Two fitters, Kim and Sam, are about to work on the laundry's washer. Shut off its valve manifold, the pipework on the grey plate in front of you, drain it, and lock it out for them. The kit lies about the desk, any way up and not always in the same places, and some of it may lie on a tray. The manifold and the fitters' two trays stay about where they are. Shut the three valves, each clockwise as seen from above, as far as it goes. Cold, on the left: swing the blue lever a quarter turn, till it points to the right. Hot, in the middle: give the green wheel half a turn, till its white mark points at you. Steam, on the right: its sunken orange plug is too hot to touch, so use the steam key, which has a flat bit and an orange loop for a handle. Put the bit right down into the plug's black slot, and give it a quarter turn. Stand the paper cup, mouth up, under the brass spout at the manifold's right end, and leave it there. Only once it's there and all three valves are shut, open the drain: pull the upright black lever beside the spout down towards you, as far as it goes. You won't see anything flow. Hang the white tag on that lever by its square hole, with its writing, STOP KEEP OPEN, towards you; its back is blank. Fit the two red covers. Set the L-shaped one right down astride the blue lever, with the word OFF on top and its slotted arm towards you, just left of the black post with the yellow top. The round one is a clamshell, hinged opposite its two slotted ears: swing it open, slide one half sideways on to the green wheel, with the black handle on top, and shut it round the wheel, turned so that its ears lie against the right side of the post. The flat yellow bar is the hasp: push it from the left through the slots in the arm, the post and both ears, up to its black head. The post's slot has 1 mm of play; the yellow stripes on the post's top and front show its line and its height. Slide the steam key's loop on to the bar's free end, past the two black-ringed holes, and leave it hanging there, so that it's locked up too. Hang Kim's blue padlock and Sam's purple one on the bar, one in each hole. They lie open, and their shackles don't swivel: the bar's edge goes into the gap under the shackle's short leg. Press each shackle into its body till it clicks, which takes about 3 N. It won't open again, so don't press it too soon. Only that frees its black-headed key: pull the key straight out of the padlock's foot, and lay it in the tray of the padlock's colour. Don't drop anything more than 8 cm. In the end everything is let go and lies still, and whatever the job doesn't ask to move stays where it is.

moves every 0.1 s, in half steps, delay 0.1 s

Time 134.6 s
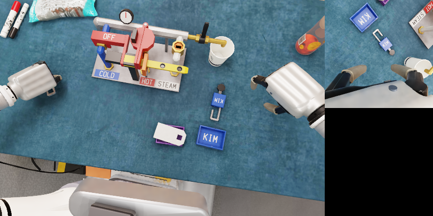C577 R557639292470595502441480579044e595552241 L405680314481589541590499544039e376584259

R393492517468476538500 L602434478481502460490
R393492517468476536500 L600438474481502460490
R391490519468476538500 L603440472481502460490
R391492519470478538500 L605440472481502458490
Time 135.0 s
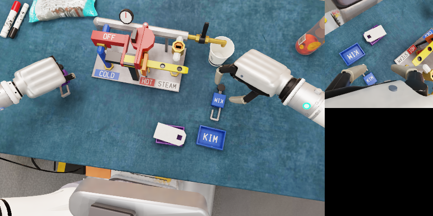C577 R535637295445579471435481574044e588556252 L425668308508596526587481545039e375576262

R387490517470478540500 L606440474483502458490
R387488515470476540500 L606438476483502458490
R387488517470476540500 L610440473481502456490
R387488517470478540500 L608440475481500456490
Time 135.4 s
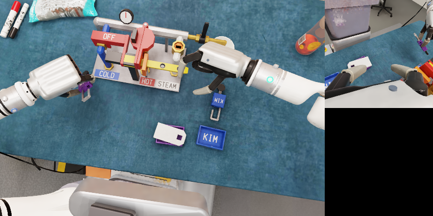C577 R512634298432549445430479568044e578569262 L447656302537592511579463548039e377576265

R432496508486486522500 L610440473479500456490
R480500502501496506500 L610438473479500456490
L609440471481500456490
L609440471481500456490
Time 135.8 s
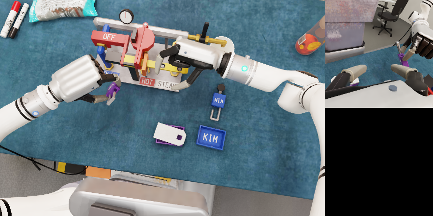C577 R501633300431534436428476564044e569581266 L469645295563577497566449555039e381583267

L607438471479500456490
L607438471479500456490
L563462485487500473490
L520484498497500490490
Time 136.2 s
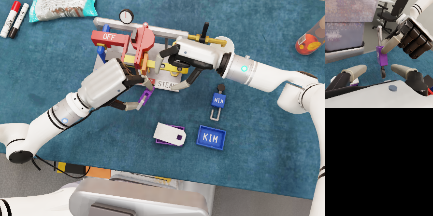C577 R501633300431534436428476565044e569581266 L490634288582555486551441563039e388594267

L501494508
L501494506
L500494504
L500494504
L500496502
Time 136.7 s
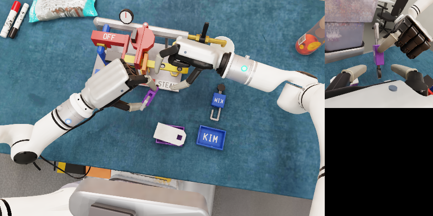C577 R501633300431534436428475565044e569581266 L491634289583554486549440563039e389596267

hold
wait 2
R484506488500496500500
R469514477500494502500
R467516474
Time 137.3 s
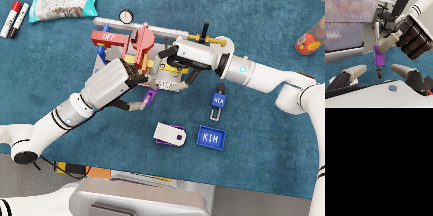C577 R499634298432534435427475564044e569581266 L491633289584553486549440563039e389596267

R471514475
R478510480
R484508486
R491504495
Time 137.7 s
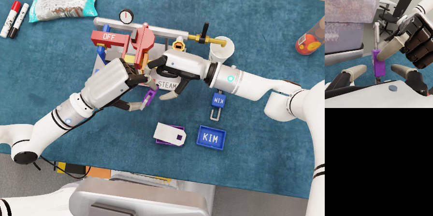C577 R494636294432533434427474563044e568582266 L491633289584553486549440563039e389596267

R496502498
hold
hold
hold
R500500500500498500460
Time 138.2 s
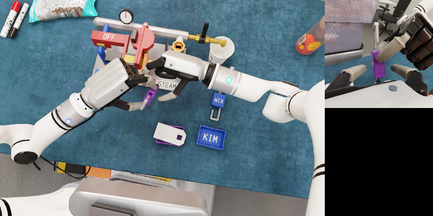C577 R493637293432533434427475563044e568582266 L491633289584553486549440563039e389596267

R500500498500498500460
R500500498500500500486
R500500498500500500486
R500500498500498500486
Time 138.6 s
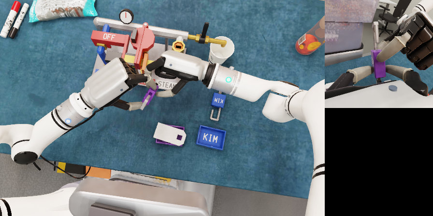C577 R493637293432533434426474563018e567582266 L491633289584553487549440563039e389596267

hold
hold
hold
hold
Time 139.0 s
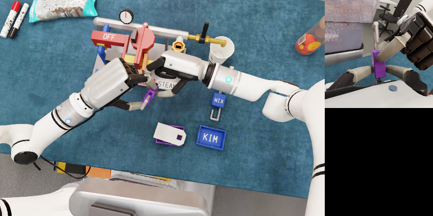C577 R493637293433533434426475562018e567583266 L491633289584553487549440563039e389596267

L500500500500500500528
L500500500500500500528
L500500500500500500519
L500500500500500500506
hold
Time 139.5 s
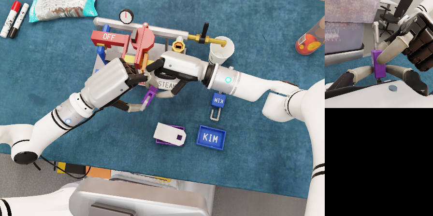C577 R493637293433533433426474562018e567583266 L491633289584553486549440563055e389596267

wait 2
L486490504
L472482505
L457476509
L449472510
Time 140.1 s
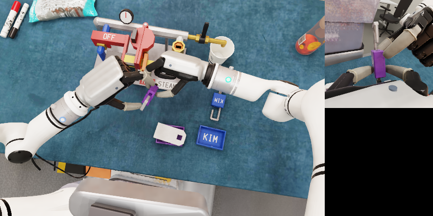C577 R493637293433533434426474562018e567583266 L488630289584553486549440563055e387593268

L465482508
L486496504
hold
hold
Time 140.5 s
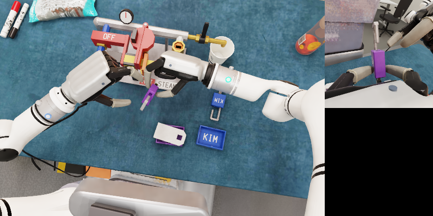C577 R493637293433533434426474562018e567582266 L482627290584553486549440563055e383588267

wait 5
R502500500500504498490 L488508499523500505484
R504500498498506498490 L475514497548500513484
L479520490558500513493
L484522488560500513500
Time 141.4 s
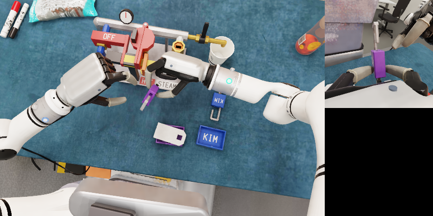C577 R493637293432533435427476564018e568581266 L479630290580560500553430548045e383590266

L488524485558500513500
L488522487560502513500
L489522489560502513500
L489522489560500511500
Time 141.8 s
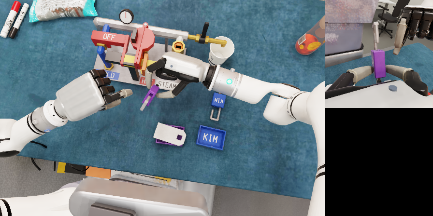C577 R493637293432533435427476564018e568581266 L475635288572563529562423513045e385597262

L489524489560500511500
L489524489560500511500
L491522489560498513500
L494518487562498513500
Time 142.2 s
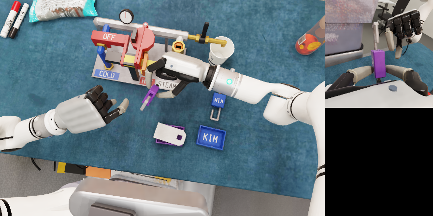C577 R493637293432533435427476564018e569581266 L472641287566550557570431480045e388603260

L501516488560498511500
L505512489558498511500
L513506488560496511500
L519504490560496513500
